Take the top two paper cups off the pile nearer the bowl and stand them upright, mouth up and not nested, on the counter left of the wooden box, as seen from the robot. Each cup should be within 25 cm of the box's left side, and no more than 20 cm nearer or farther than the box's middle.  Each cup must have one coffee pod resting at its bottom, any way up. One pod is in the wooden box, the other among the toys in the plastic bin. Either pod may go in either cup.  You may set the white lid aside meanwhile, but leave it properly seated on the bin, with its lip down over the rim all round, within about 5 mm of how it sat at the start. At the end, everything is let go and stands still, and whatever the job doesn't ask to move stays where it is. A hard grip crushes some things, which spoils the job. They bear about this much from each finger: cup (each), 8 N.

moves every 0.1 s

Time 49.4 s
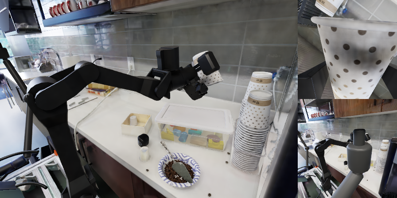C524 R549533391581494558457562566070

R451515542476486486500
R450516539477486484500
R449517537478487483500
R447519535479487481500
R446519531480486480500
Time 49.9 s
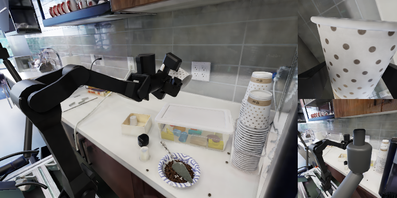C524 R523541411562500578468591525070

R445521528481486478500
R444522526481486477500
R442522525483486476500
R443522524484486475500
R444522524486486474500
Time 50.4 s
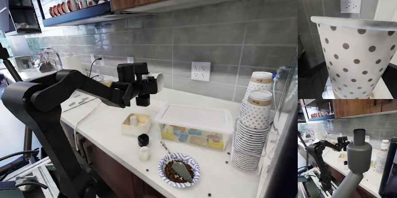C524 R494552424540505591507599492070

R443523525487485474500
R443523525488485473500
R443523525489485472500
R443522525491484472500
R443522524492484472500
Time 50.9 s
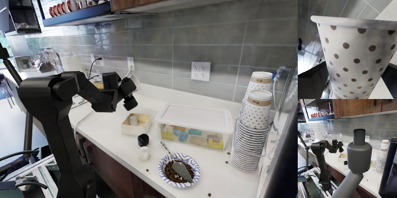C524 R466563437516510598555582483070

R443522524494484471500
R442522524495484471500
R443523521497484471500
R444525517498484471500
R445530511500484472500
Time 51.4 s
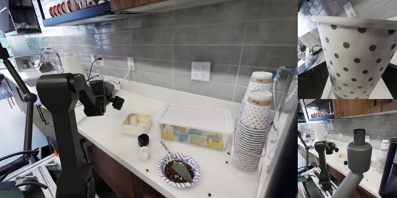C524 R437576447493514599590543500070

R445532507501484474500
R448535502502486475500
R450536498502487476500
R458538496502489480500
R466538497503491484500
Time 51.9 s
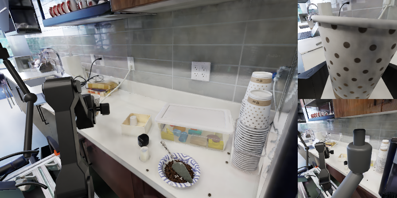C524 R413594447475518595597505525070

R478536498502494490500
R486533499501496494500
R494528500501498497500
R498523500
R500516500
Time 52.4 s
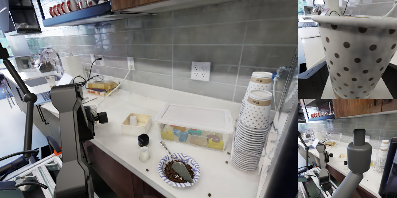C524 R409608447472518594596497529070

R500510500
R500505501
R500504500
R500502500
hold
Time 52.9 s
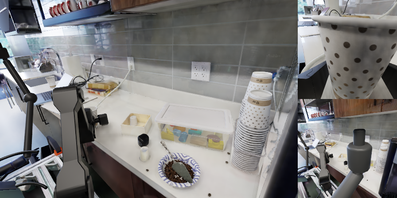C524 R409610447472518594596497529070

hold
hold
R500500500500500500515
R500500500499500500515
R500500500500500500507
